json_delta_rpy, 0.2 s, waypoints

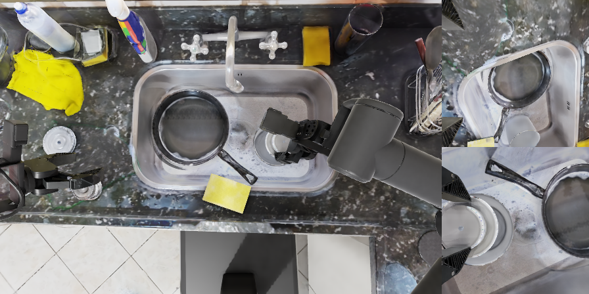R 410 -128 185, 8 24 -97, 93 -37 -2, 62. L 344 349 287, 27 -51 -82, -35 -84 41, 108. Camera 291 -3 1017, 13 6 -99, 0 -100 -6

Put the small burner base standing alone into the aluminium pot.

{"right": {"position": {"x": 9.3, "y": 1.4, "z": -17.6}, "rotation": {"roll": -8.0, "pitch": 1.9, "yaw": -1.7}, "grip": 0.20}, "left": {"position": {"x": -5.4, "y": 32.2, "z": -5.9}, "rotation": {"roll": 5.1, "pitch": -1.4, "yaw": -0.5}}}
